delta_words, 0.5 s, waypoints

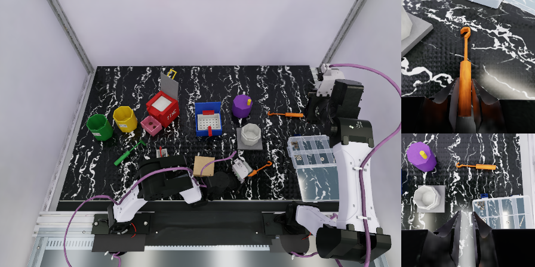R 340 664 471, 0 58 81, 100 0 0, 11. L 175 931 357, 84 22 49, 50 0 -86, 16. Camera 952, -1 86 51, 100 1 0

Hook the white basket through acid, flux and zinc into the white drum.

R right 0 tipaway 0 close 1 L left 25 up 43 near 4 tipaway 1 cw 4 tipleft 11 close 16
